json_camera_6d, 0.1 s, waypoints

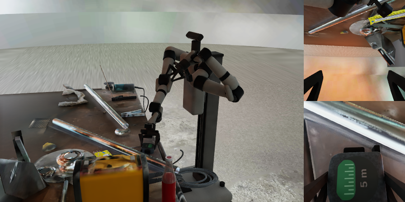R -20 256 1599, -11 89 -45, -99 -6 12, 71. L 101 -133 1634, -74 67 -2, 33 33 -89, 89. Camera 816, 0 -94 -34
{"right": {"position": [-0.020, 0.256, 1.599], "rotation": [-0.084, -0.460, -0.884, -0.991, -0.057, 0.124], "gripper": 0.071}, "left": {"position": [0.101, -0.133, 1.634], "rotation": [0.591, 0.660, 0.465, 0.327, 0.331, -0.885], "gripper": 0.089}}

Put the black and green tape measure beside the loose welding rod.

{"right": {"position": [-0.017, 0.255, 1.596], "rotation": [-0.088, -0.463, -0.882, -0.991, -0.050, 0.125], "gripper": 0.061}, "left": {"position": [0.101, -0.133, 1.634], "rotation": [0.591, 0.660, 0.465, 0.327, 0.331, -0.885], "gripper": 0.089}}
